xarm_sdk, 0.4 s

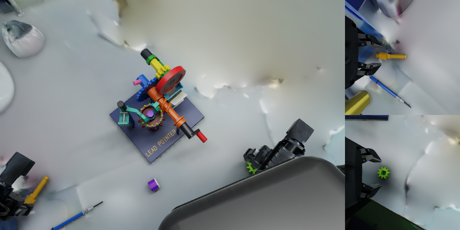R 131 -219 53, 0 -1 -100, -90 -44 0, 68. L 281 461 63, -4 6 -100, -78 -62 -1, 48. Camera 164 42 907, 23 -9 -97, -36 -93 0
right.set_servo_cartesian([130.7, -218.7, 52.7, -179.9, -0.4, -63.7])
right.set_gripper_position(543)
left.set_servo_cartesian([281.3, 461.1, 62.8, -179.7, 3.9, -51.4])
left.set_gripper_position(385)

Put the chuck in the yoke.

right.set_servo_cartesian([130.7, -218.8, 52.7, -179.9, -0.4, -63.7])
right.set_gripper_position(549)
left.set_servo_cartesian([281.1, 460.6, 53.6, -179.9, 3.8, -51.5])
left.set_gripper_position(394)
